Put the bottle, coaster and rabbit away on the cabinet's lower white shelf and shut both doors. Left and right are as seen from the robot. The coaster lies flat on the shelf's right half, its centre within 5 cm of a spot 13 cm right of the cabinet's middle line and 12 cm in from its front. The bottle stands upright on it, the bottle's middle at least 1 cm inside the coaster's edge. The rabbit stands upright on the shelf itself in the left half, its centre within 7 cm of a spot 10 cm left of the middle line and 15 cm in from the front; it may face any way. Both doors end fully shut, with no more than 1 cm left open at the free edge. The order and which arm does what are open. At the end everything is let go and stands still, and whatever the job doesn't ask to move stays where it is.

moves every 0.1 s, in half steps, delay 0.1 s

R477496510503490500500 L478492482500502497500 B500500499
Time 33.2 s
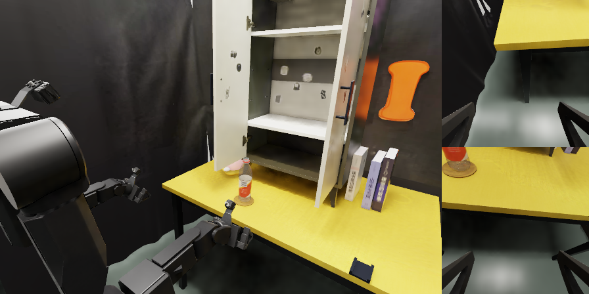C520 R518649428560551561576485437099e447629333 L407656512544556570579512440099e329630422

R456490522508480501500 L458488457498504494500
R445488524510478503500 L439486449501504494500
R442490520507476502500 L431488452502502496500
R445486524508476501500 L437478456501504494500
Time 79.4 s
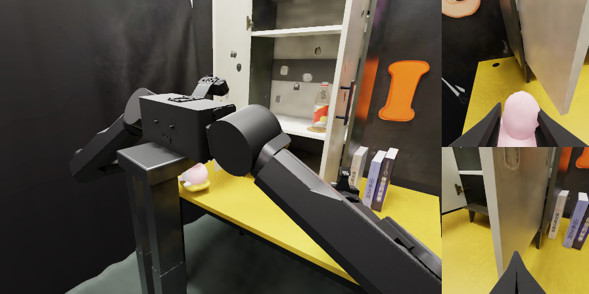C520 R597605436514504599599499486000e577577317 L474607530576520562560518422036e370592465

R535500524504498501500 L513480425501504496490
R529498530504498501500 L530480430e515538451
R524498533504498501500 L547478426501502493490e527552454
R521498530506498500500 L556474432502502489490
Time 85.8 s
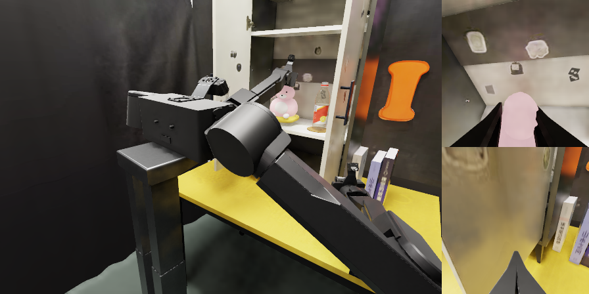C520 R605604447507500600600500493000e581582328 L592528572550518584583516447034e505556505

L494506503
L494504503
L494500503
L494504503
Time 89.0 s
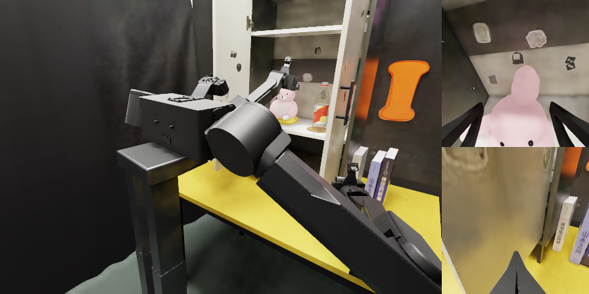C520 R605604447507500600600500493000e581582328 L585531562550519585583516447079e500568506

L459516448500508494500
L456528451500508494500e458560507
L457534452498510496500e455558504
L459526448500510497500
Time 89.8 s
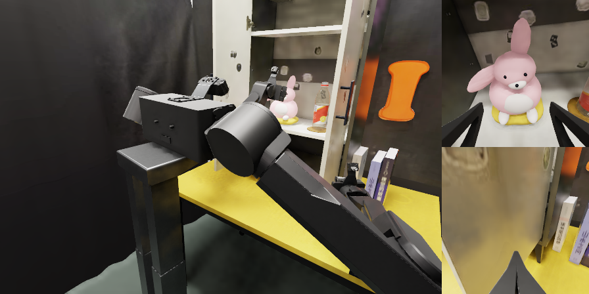C520 R605604447507500600600500493000e581582328 L569543544559520578578510439079e487589504

L460532446498510496500
L457532446498510496500
L459532448497508497500
L457534449497508497500
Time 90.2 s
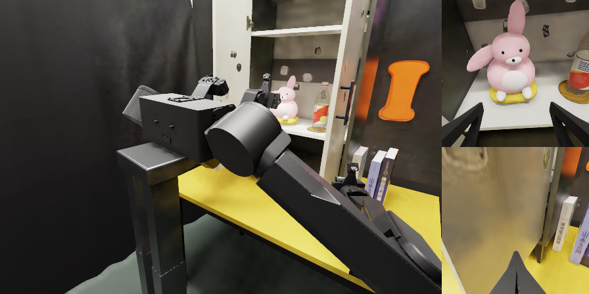C520 R605604447507500600600500493000e581582328 L561551535563521574575507434079e479599501

L457530446498510496500
L457532449497510497500
L459534448497510497500e462548467
L459532448497510497500e462546465
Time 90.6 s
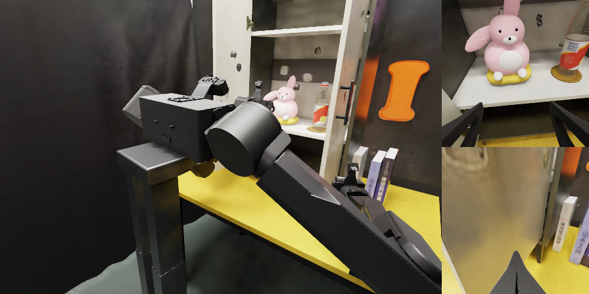C520 R605604447507500600600500493000e581582328 L554557526568522570571505430079e472607497

L459532453496508496500
L473516470497504494500
L478510477498504496500
L477514478
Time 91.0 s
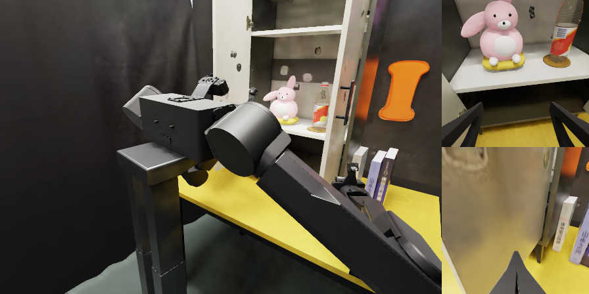C520 R605604447507500600600500493000e581582328 L548562519571522567568503427079e466613492

L475518477497504500500
L480516481
L485508484500504497500
L488510486
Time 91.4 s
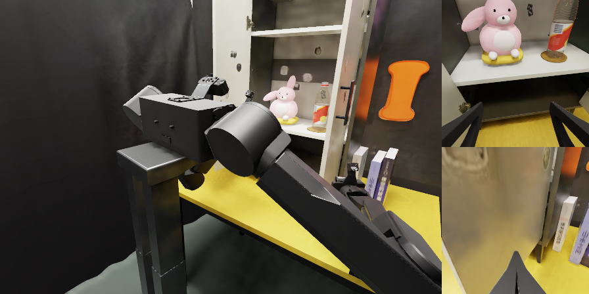C520 R605604447507500600600500493000e581582328 L544564516572522565567501426079e463615490

L488512486
L490508488499502499500
L491508486
L491508489
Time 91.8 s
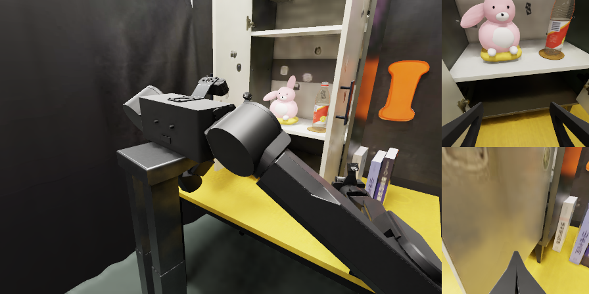C520 R605604447507500600600500493000e581582328 L543566514573522565566500425079e461617489

L494506492
L497502494e498506490
L498502496e500506492
L498502496
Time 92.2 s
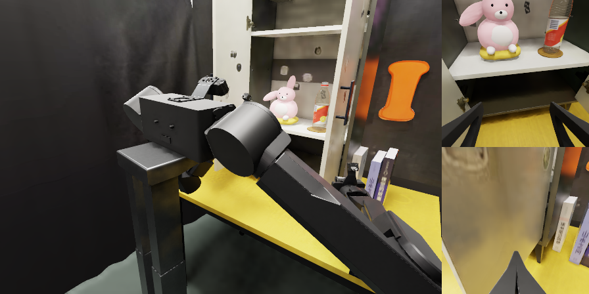C520 R605604447507500600600500493000e581582328 L542567513573523564566501425079e460618488

hold
hold
hold
hold
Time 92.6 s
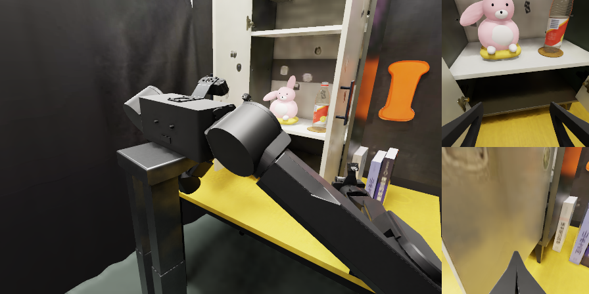C520 R605604447507500600600500493000e581582328 L542567513573523564566501425079e459618488

hold
hold
L479520496499504499460
L456540494500508497460
L440554496501508501460
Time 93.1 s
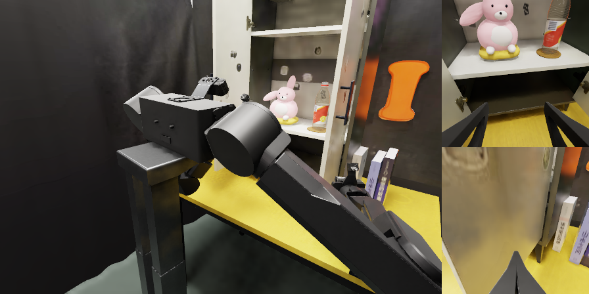C520 R605604447507500600600500493000e581582328 L539570511576521561563498422045e454620486

L434552504504504501460
L438542502504506498471
L438550499503506500488
L436548504504506501500
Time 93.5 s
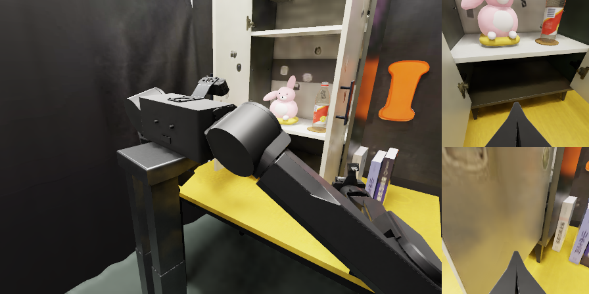C520 R605604447507500600600500493000e581582328 L528579511580518558559497420000e433622481

L438550499504508501500
L439546504506504503500
L439550501503506503500
L441548499503508500500
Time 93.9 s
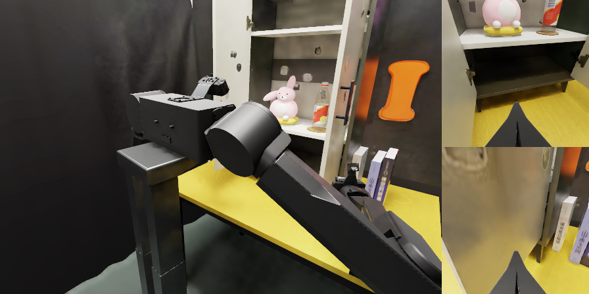C520 R605604447507500600600500493000e581582328 L518588509583514553554497416000e411620475

L438552502503506503500e396460471
L439552506503506503500e403454472
L437550512503506503500
L436556517503506506500
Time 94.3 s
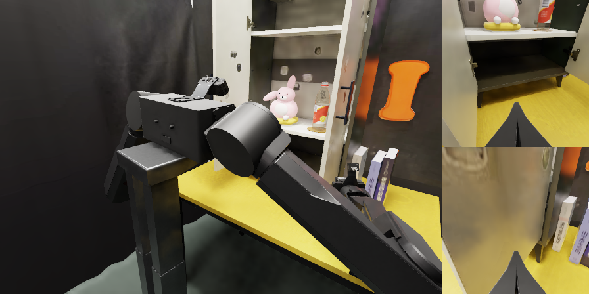C520 R605604447507500600600500493000e581582328 L506596508587510549549497413000e393612470

L434548526502506504500
L433540536501508501500
L432534544504508504500
L437530553503508506500
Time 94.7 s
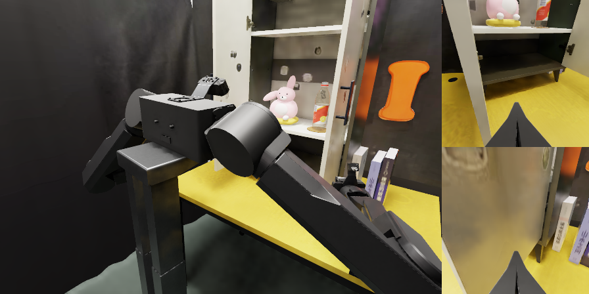C520 R605604447507500600600500493000e581582328 L494602512590507543543497410000e378599469

L443518562504508501500
L445512569506508503500
L473514576506508503500
L503514582504510501500e521484563
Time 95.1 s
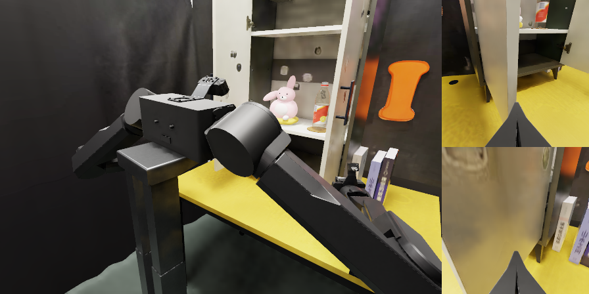C520 R605604447507500600600500493000e581582328 L485604521594505535535498406000e372589475

L518506580504510498500
L536504567504508498500
L553510552503508500500
L561502543503508497500
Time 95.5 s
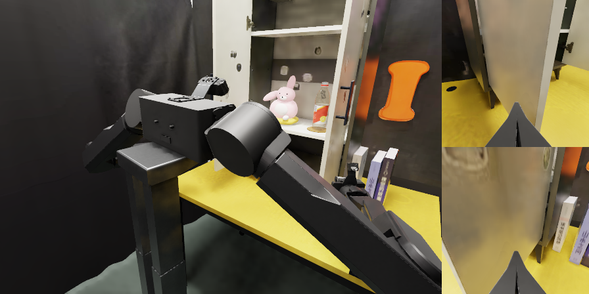C520 R605604447506500600600500494000e581583328 L492604532596500528528499404000e378589484

R477500519499502499500 L557502515
R455502540 L558508485
R424496555503496500500 L562504460497500497500
R420496562504496501500 L571496454498500496500
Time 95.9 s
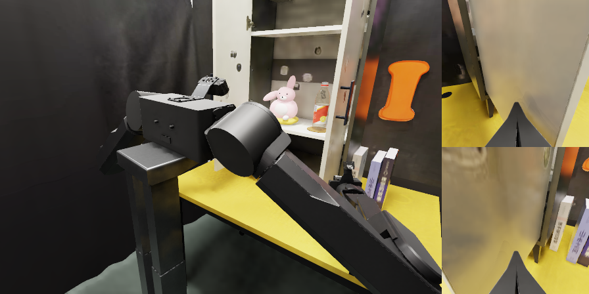C520 R601604453510501599599499490000e581586331 L503606533596502529529500404000e387596488

R430498560501500501500 L576490456
R427498563 L578488458498500496500
R432498568503496503500 L577488468e568556492
R443496570504498501500e482552563 L578490472498500496500
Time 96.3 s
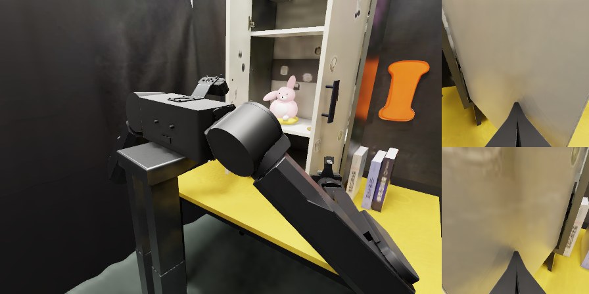C520 R592606464513502599599499487000e578595340 L516606526595502531531501405000e397606487

R452494572503500500500e483550566 L578490477500498494500
R463494575 L579492486
R477492574503502500500 L579496494499498499500
R484496576500504500500 L579498503
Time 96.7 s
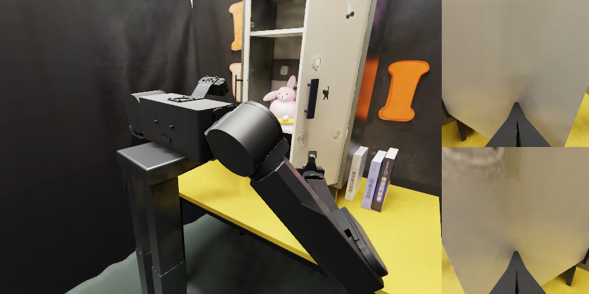C520 R585604478514500599599499486000e576603353 L530604523594500533533501406000e411614486

R490504575499504501500 L580502509499496499500
R496504578500504500500 L578504516
R501506575 L578504518497496500500
R510506575500504500500 L575504528
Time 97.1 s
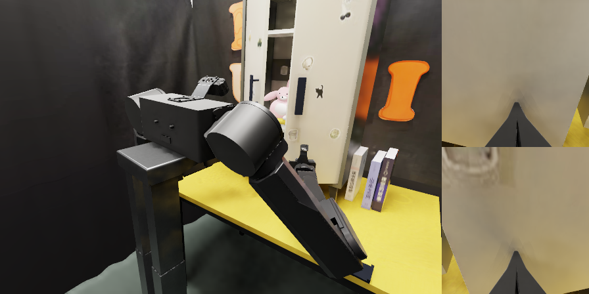C520 R584604493517499599599500483000e575605368 L544603526593499536536500407000e426617488

R520506573499506499500 L573506533499496501500
R521508569497506500500 L565506536
R516508545 L543508524
R518508533 L532508524499498501500
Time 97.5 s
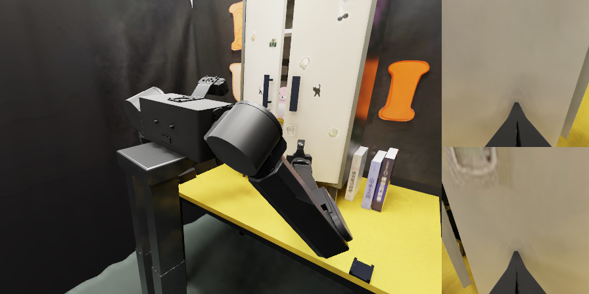C520 R587603506520499598598500480000e575605380 L555603531592499538538500408000e437617491

R519512529497502500500 L531508523
R520508532e494498533 L536504523499498501500
R516508526499504499500e493500529 L530502520
R518506519 L523502516
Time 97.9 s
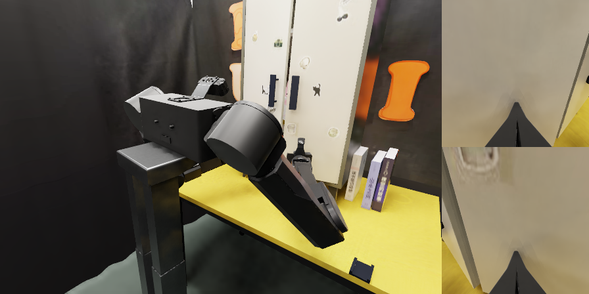C520 R589604511520500598598500480000e575604386 L560604535592500540540499408000e442616493

R516504515 L520504513
R515502514 L517504514501498501500
R512502514 L519502512
R512502514 L517502511
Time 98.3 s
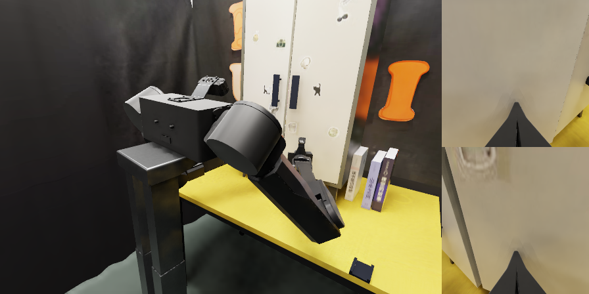C520 R591605514521500598598500479000e574603389 L562604537591500541541500409000e445616494

R510502512 L517502511
R507502507 L513502507
R503502503 L509502503
L507502501
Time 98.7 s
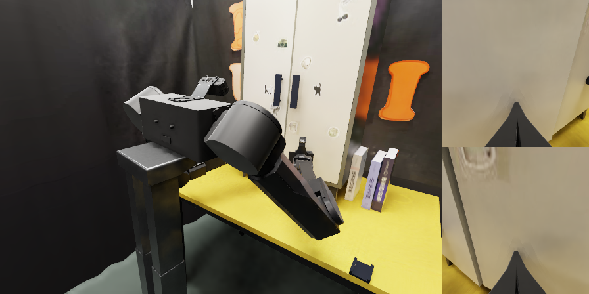C520 R593605515522500598598499478000e575602391 L563604538591500541541500409000e447615495

L507500501
L507500501
L507500501
L506500500
hold
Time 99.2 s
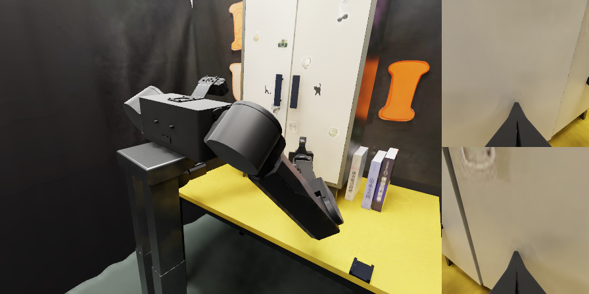C520 R593605515522500598598499478000e575602391 L564604539591500541541500409000e447615495

R502500504 L504500501
R504500507 L507500504
R507500510 L507500507
R509500508 L507500507
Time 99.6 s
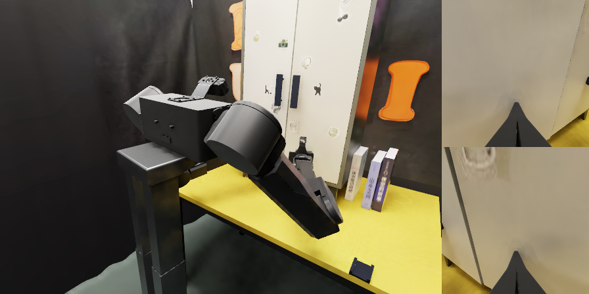C520 R593605516522500598598499478000e575602392 L565604539591500541541500409000e448614496

R507500507 L506500508
R507500507 L507500510
R507500510 L507500510
R509500508 L507500510
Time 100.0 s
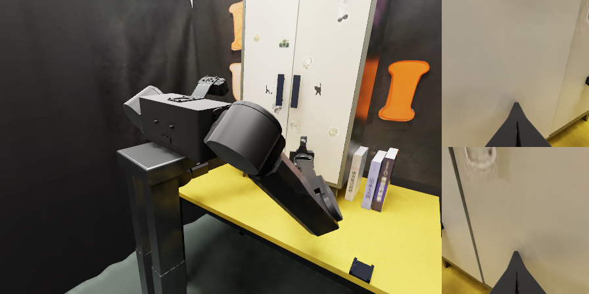C520 R594605517521499598598499479000e575601393 L566604541591500541540501409000e449614496

R500500500 L500500500
hold
R499500499 L499498499
hold
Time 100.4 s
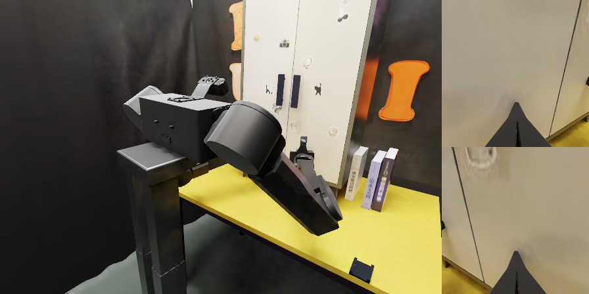C520 R594605517521500598598499479000e575601393 L566604541591500540540501409000e450613496

hold
hold
R492500471 L473498485
R484500441 L445500474
R478500427 L431502469
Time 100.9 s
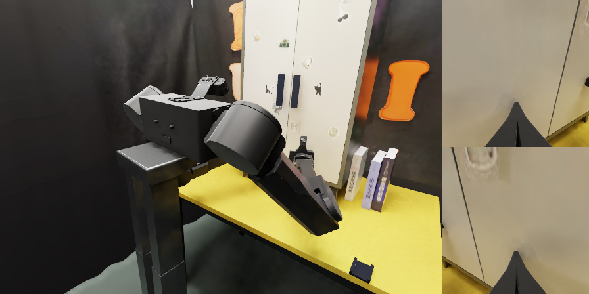C520 R592603515521499598598499479000e575602390 L565603537592499539539499408000e446615495

R488508416 L420506480
R489498421 L423492486
R485490428 L430488481
R490494452 L452494490
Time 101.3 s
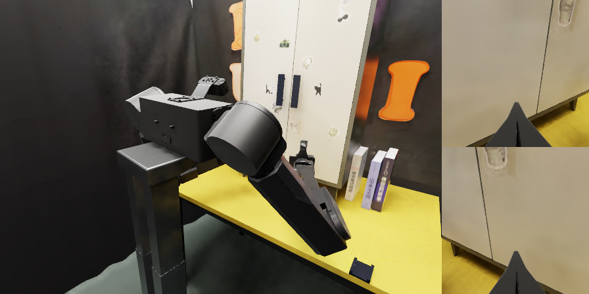C520 R589605502522500598598499478000e574606378 L552605531592500539539499408000e436618491

R493496458 L457494496
R494496459 L459494497
R496500455 L455498496
R499504460 L460502499
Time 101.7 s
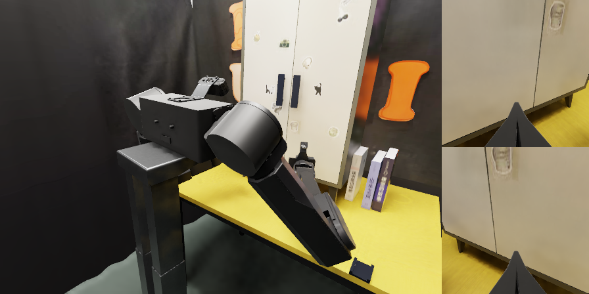C520 R587605496521499598598499479000e574607372 L547604528592499539539499408000e430618489

R499500469 L466498501
R499498472 L470496502
R500500470 L473498502
R500504470 L473500502
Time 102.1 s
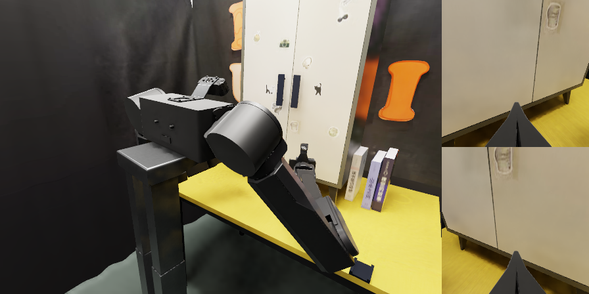C520 R586604493521499598598499479000e574607368 L544604527592499539539499408000e426619487

R500504470 L472500504
R501502476 L473500505
R504500481 L480500506
R505500486 L483498509
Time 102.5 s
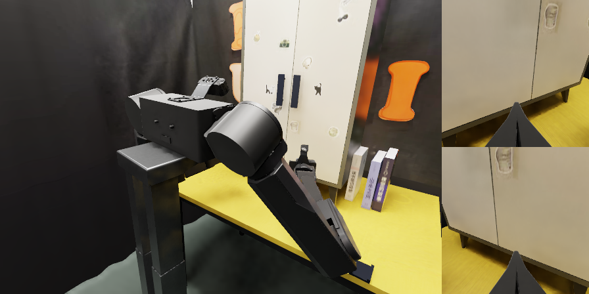C520 R586604490521499598598499479000e573608366 L542604526592499539539499408000e424619486

R504500487e494506486 L486498509
R504502487e494506486 L486498509
R502502489 L486500509
R498502493 L486500509
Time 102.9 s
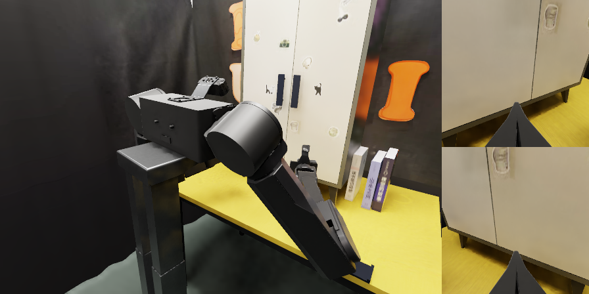C520 R586605489522500598598500478000e573608365 L541604526592499539539499408000e424618486

R501500496 L489502509
R501502496 L494500503
R501502499
R501502499
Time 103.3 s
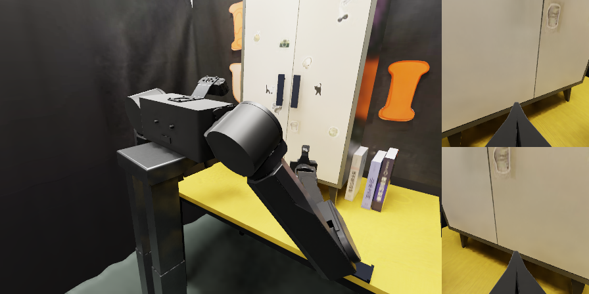C520 R586605489522500598598500478000e573608364 L540604527592500540540500408000e423618487

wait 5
R501502499500498500540 L500500500500500500540
R500500500500498500540 L500500500500500500540
R504500498500502500540 L500500500500500500540
R501498501501500501531 L500500500500500500531
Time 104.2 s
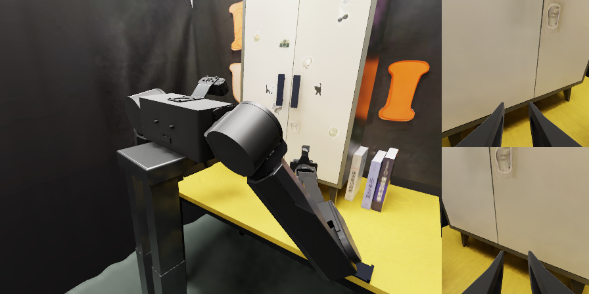C520 R587604488522499598598499478042e573608364 L540604527592500540540500408042e423618487

R499500501501498501518 L500500500500500500518
R499500501500500500508 L500500500500500500508
hold
hold
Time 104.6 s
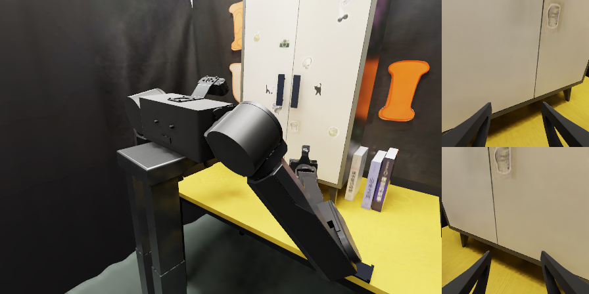C520 R587604488521499598598499479059e573608364 L540604527592500540540500408059e423618487

hold
hold
hold
hold
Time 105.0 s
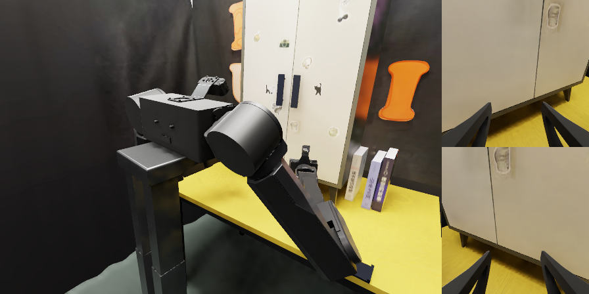C520 R587604488521499598598499479059e573608364 L540604527592500540540500408059e423618487

hold
hold
hold
hold
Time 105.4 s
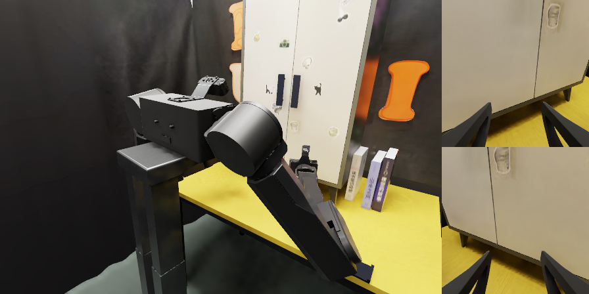C520 R587604488521499598598499479059e573608364 L540604527592500540540500408059e423618487

hold
hold
hold
hold
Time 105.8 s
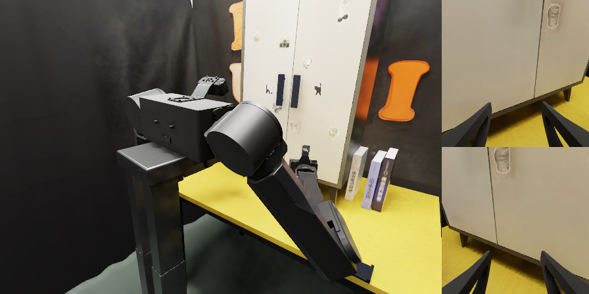C520 R587604488521499598598499479059e573608364 L540604527592500540540500408059e423618487

done
